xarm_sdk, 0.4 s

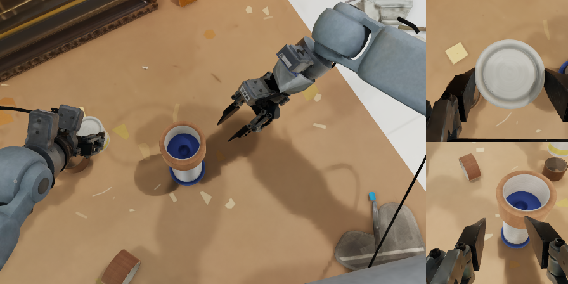R 422 -38 268, -21 73 -65, 96 28 0, 42. L 503 243 228, 50 -26 -83, -46 -89 0, 61. Camera 112 67 1190, 30 -7 -95, -24 -97 0
right.set_servo_cartesian([422.1, -37.9, 268.5, 179.7, -49.4, 106.5])
right.set_gripper_position(349)
left.set_servo_cartesian([503.5, 243.3, 227.6, 180.0, -34.3, -27.3])
left.set_gripper_position(511)

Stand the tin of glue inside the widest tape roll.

right.set_servo_cartesian([430.8, -69.2, 268.4, 179.4, -49.0, 104.2])
left.set_servo_cartesian([492.0, 196.3, 262.1, 180.3, -34.8, -30.1])
left.set_gripper_position(174)
